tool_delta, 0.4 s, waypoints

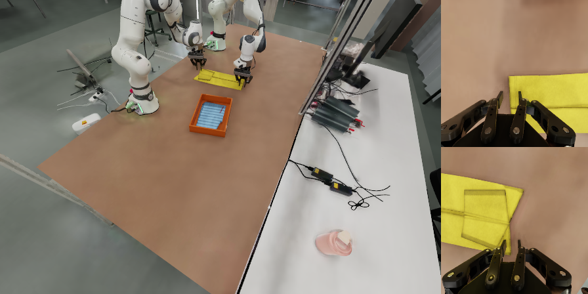R -146 852 1435, 1 100 0, -100 1 8, 32. L 217 854 1231, 0 100 3, -95 -1 31, 40. Camera 877, 4 81 58, 100 -5 0

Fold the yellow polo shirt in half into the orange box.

R491496507499500499468 L511499509500503498460
